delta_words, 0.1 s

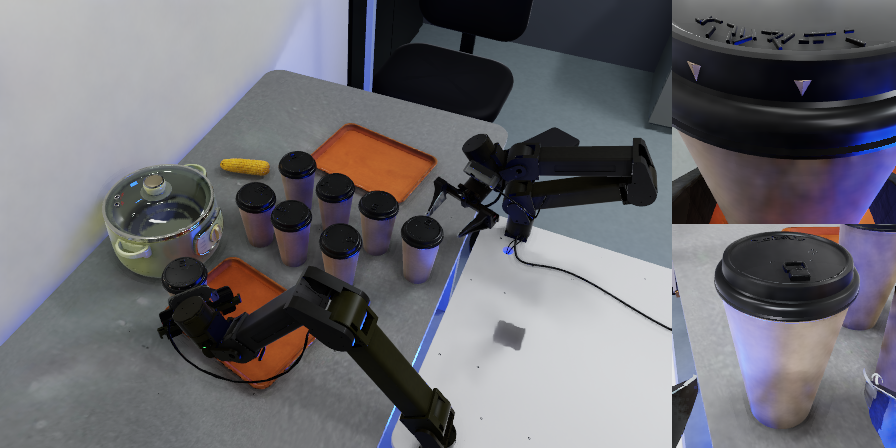R 246 999 972, -68 34 -65, -69 0 72, 87. L -301 1044 796, -44 35 83, 88 -2 47, 72. Camera 1111, 0 72 70, 100 0 0

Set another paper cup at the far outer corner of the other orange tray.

R left 6 down 6 near 5 tipaway 0 open 1 L tipaway 0 open 17
